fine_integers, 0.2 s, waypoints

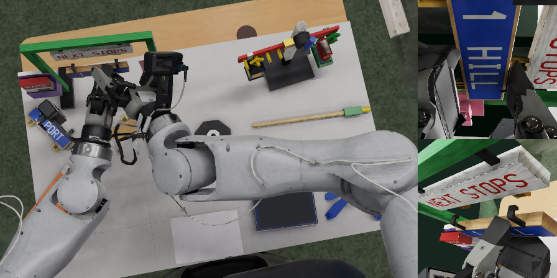R 548 138 252, 90 38 -22, 13 -71 -69, 115. L 558 171 192, 95 -31 -4, 5 1 100, 29. Camera 225 27 1186, 17 -3 -99, -17 -98 0
54751,13836,25214,-19923,3862,-13392,11496,55805,17086,19166,13648,10113,9358,2936

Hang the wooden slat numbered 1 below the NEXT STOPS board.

54726,14482,24979,-19886,3531,-13861,11420,55851,17073,19147,13638,10123,9339,1018
